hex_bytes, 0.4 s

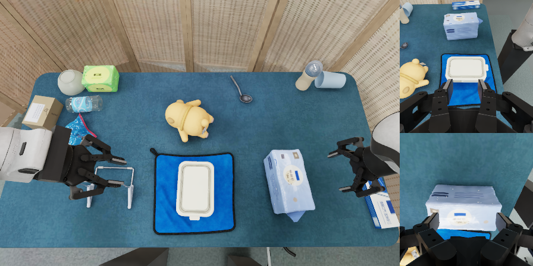R 381 635 128, -30 95 -4, 14 0 -99, 85. L -189 518 105, 69 72 -1, -2 0 -100, 38. Camera 849, 0 93 36, 100 0 0

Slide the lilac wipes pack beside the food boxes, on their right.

done
